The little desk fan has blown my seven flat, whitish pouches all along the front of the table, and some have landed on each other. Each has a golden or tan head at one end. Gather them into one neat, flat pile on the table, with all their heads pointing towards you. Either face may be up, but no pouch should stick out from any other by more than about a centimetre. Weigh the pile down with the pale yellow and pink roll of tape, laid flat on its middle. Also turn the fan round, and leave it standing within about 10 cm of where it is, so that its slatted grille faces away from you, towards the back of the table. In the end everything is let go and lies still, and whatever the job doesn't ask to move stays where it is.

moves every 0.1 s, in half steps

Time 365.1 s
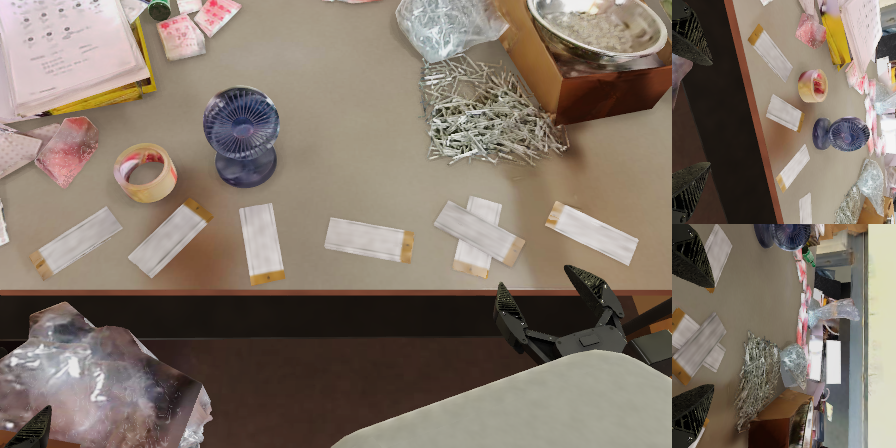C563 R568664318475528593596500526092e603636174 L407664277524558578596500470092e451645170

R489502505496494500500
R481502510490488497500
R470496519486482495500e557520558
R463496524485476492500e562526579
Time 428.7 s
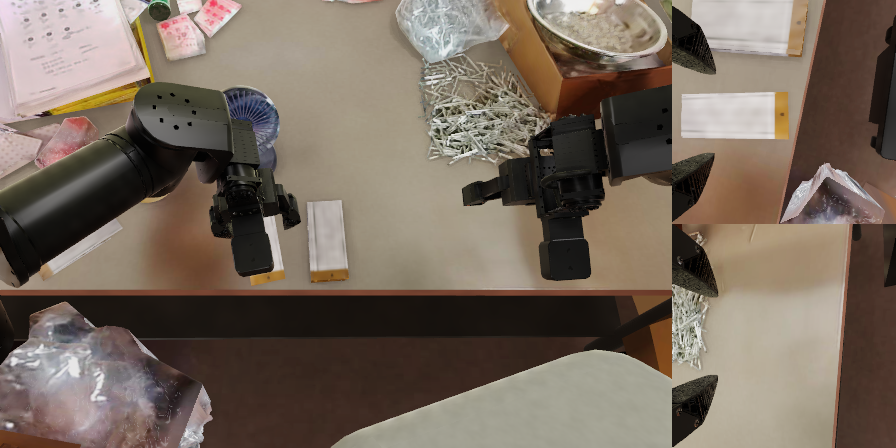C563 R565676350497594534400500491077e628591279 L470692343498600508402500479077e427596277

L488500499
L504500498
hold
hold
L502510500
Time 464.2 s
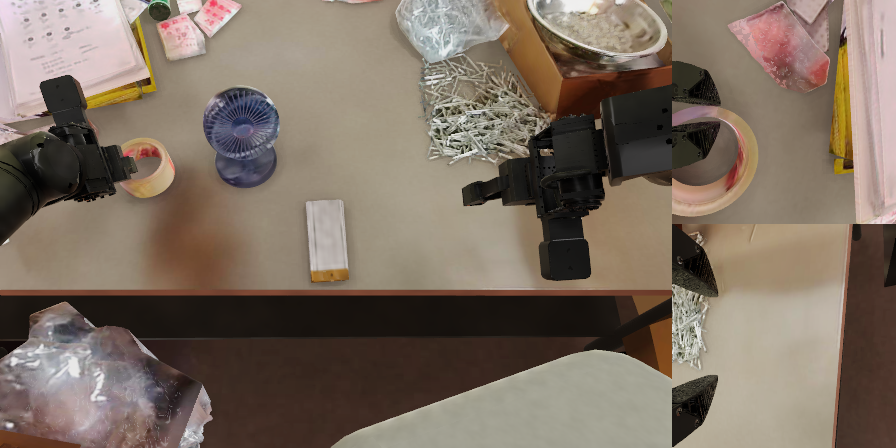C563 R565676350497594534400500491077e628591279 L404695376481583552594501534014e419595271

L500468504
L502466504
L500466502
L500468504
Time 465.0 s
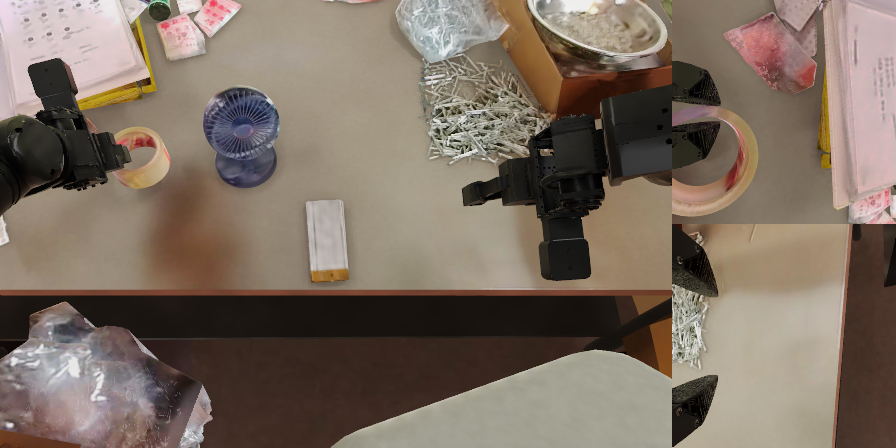C563 R565676350497594534400500491077e628591279 L404688376481583552594500534014e416591270

L500496502
L500494504
L500496502
hold
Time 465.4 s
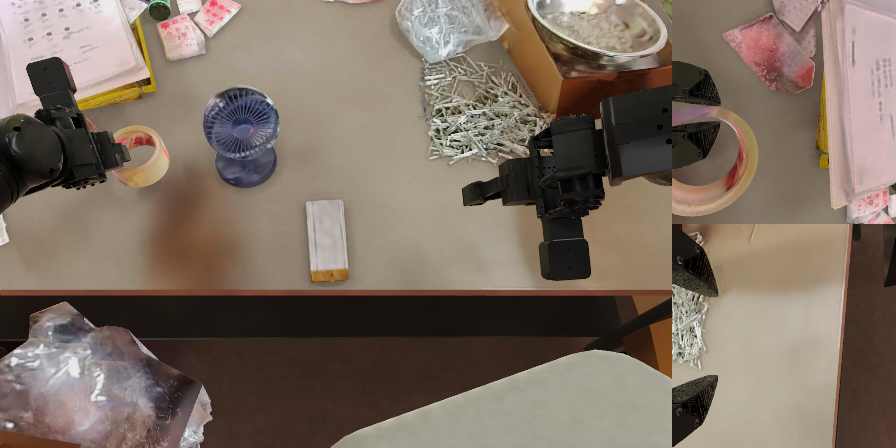C563 R565676350497594534400500491077e628591279 L404688376481583552594500534014e416591269

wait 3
L506500497500502500490e496498498
L527498491500508502490e489492491
L552496481498514502490e481486484
L577494470498518500490e474482479
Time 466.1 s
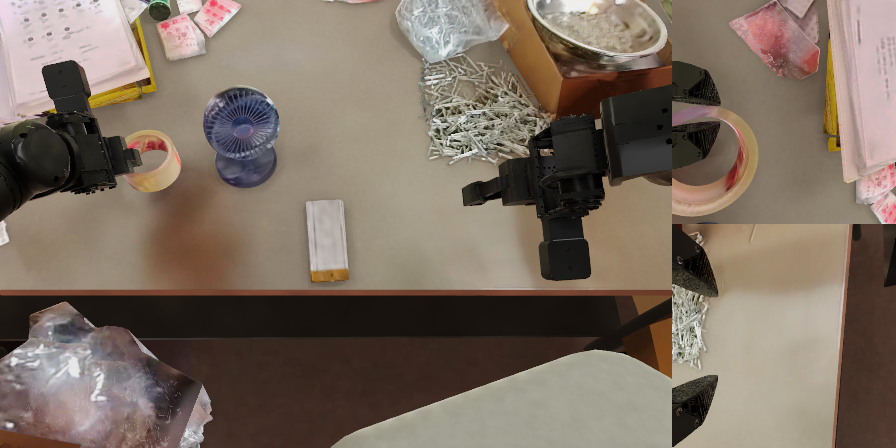C563 R565676350497594534400500491077e628591279 L411687373484583553596501528014e414589267

L590488461500522500490e471478473
L595484453500522500490e471478471
L589484453500520498490e475482473
L574484461502518498490e480486478
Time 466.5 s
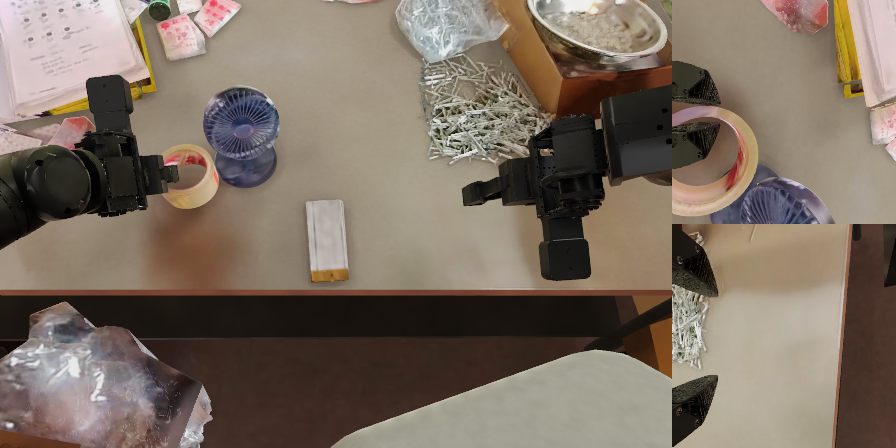C563 R565676350497594534400500491077e628591279 L430684365492583555599500514014e408585262

L545488472502510500490e487492485
L518496486e495498493
hold
hold
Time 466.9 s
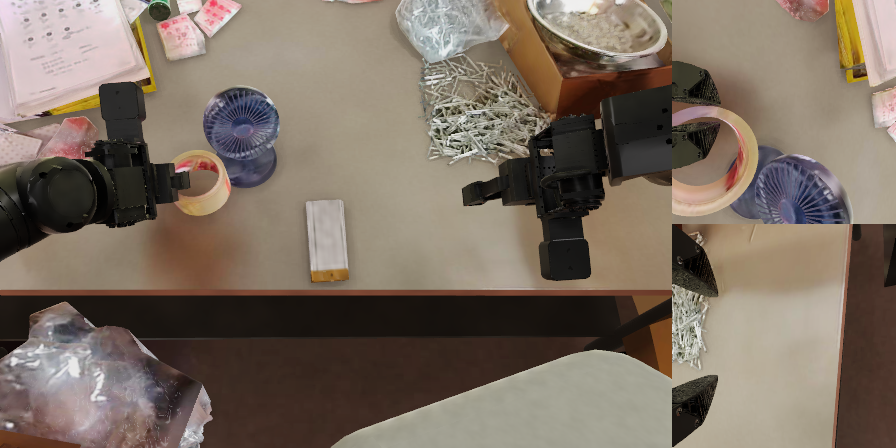C563 R565676350497594534400500491077e628591279 L434682362494583556599500511014e408585262

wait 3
L567508497498516500490e514502518
L718524474498552502490e549508553
L843532432498582500490e579514576
L735522441498554496490e555510550
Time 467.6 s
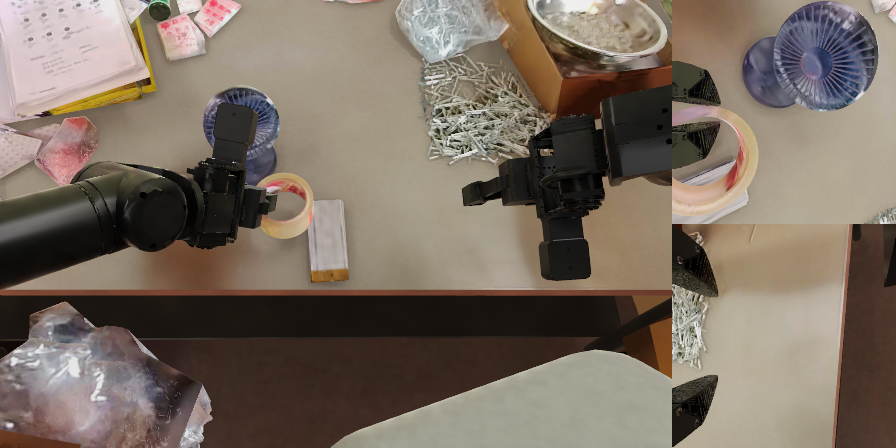C563 R565676350497594534400500491077e628591279 L476686355513583554597501475014e416586270

L638512449498532496490e535508528
L559506478500514500490e517504514
L540504482498508500490
hold
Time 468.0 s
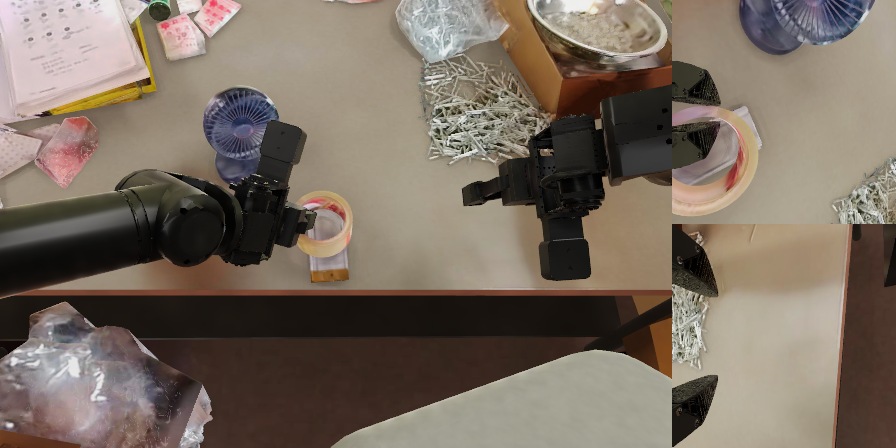C563 R565676350497594534400500491077e628591279 L487688351518583553594500466014e420587273

hold
L504498500
hold
hold
hold
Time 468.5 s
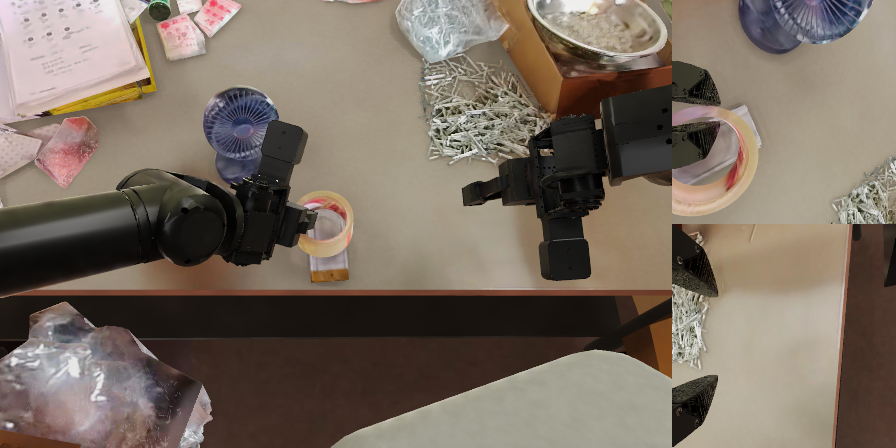C563 R565676350497594534400500491077e628591279 L488687351518583553594500466014e420587273

L502510500
L504518500
L506524497
L505526494
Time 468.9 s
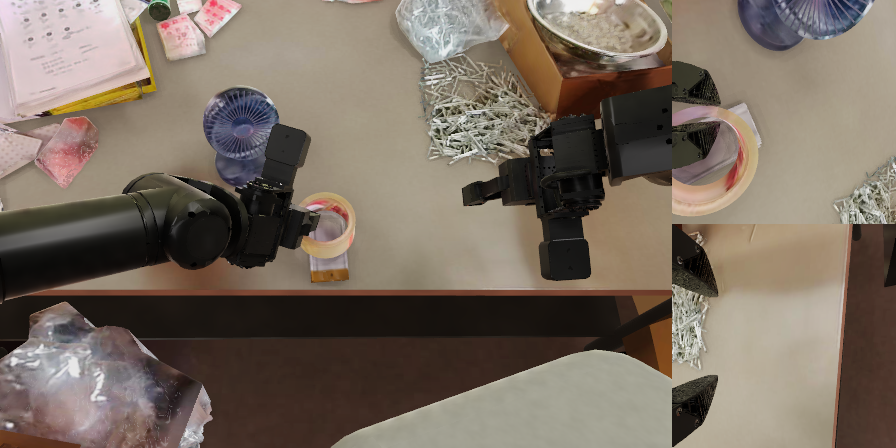C563 R565676350497594534400500491077e628591279 L489690351519583553594501466014e421588273

L503524494
L500520496
L500514498500500500506
L500512498
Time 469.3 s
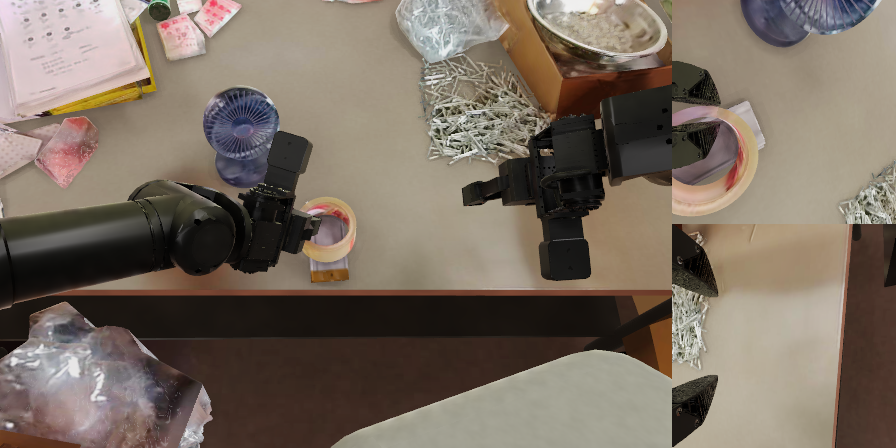C563 R565676350497594534400500491077e628591279 L489693351519583553594501466014e422590274

L500508498500500500514
L498504498498500500512
L498504498498500500522
L498502498500502500516
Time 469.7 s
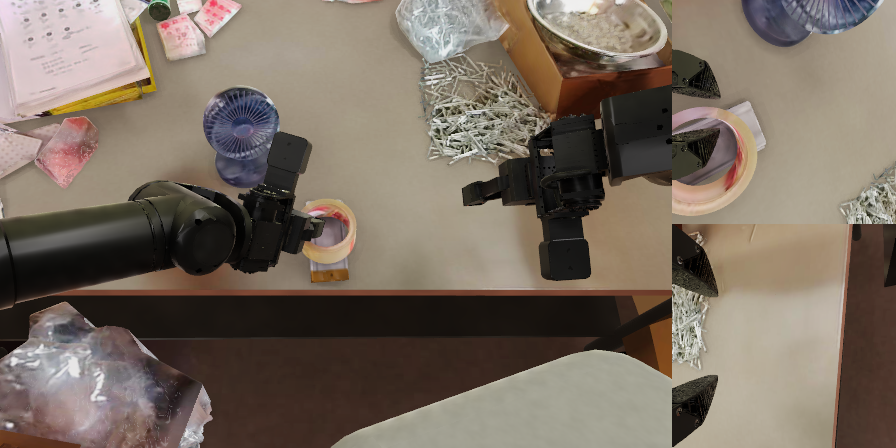C563 R565676350497594534400500491077e628591279 L489693351519583553594500466032e422590274

L499492494500502500510
L497484492
L495476493
L495472493
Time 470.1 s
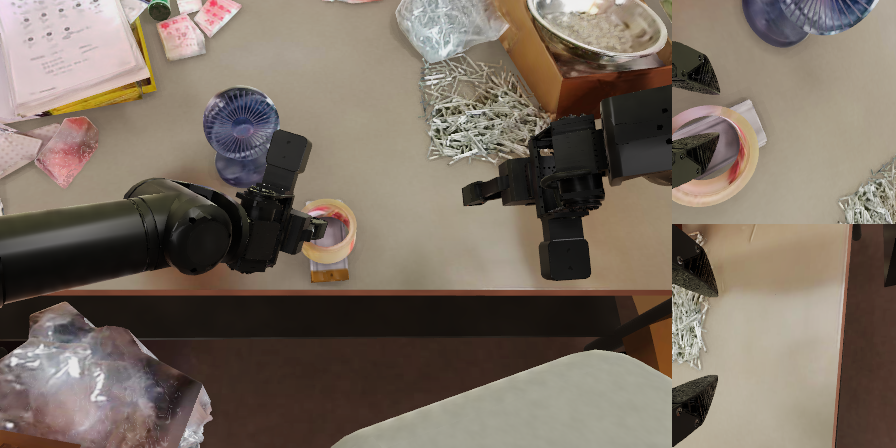C563 R565676350497594534400500491077e628591279 L489690349519583552594500466038e420588273

L495470493
L496476496
L495478493500500500517
L493476489500500500517
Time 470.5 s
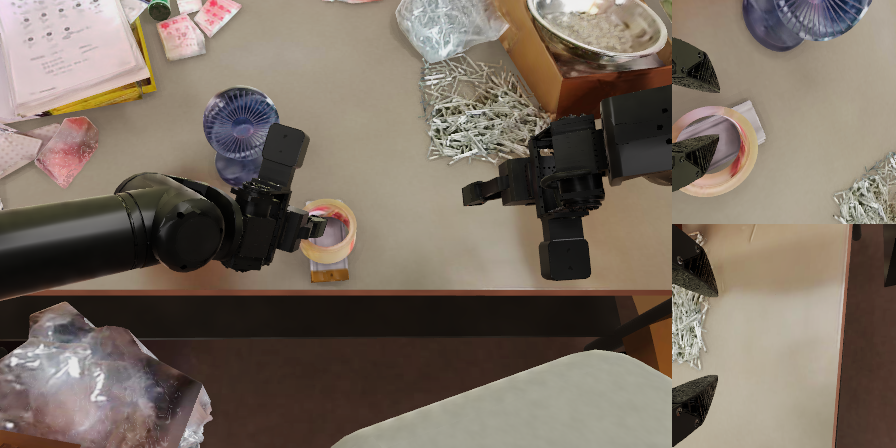C563 R565676350497594534400500491077e628591279 L488685348519583552594500466046e418585271

L493472487500498500513
L493472487500500500505
L495480491
L493482489500500498524
